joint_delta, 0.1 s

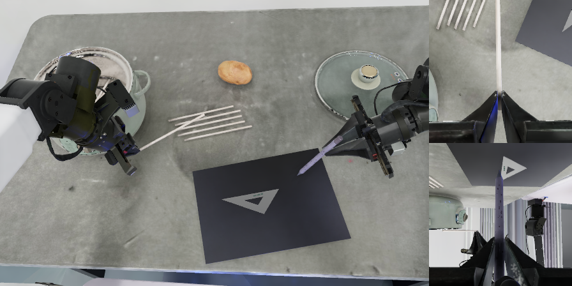R joints 0 117 87 -86 -61 59, 319 -151 138, -22 88 -42, -97 -24 1, 9. L joints -8 82 68 -59 14 42, 298 222 150, 22 -30 -93, -79 -62 2, 4. Camera -3 6 720, 49 9 -87, 7 -100 -7

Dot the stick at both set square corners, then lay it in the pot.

R500500500500500500491 L552512544478514508496
